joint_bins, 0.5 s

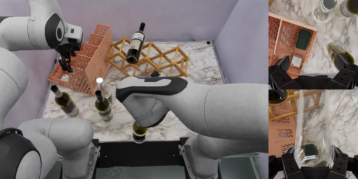R joints 30 -20 48 -157 122 194 -49, 244 18 215, 51 36 -78, -50 -61 -61, 60. L joints 1 -41 1 -152 0 112 46, 334 310 315, 1 0 -100, -100 0 -1, 85. Camera -165 40 935, 50 -2 -87, -2 -100 1

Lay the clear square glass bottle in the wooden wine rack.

110 118 142 123 126 114 119 60 128 128 128 128 128 128 128 255
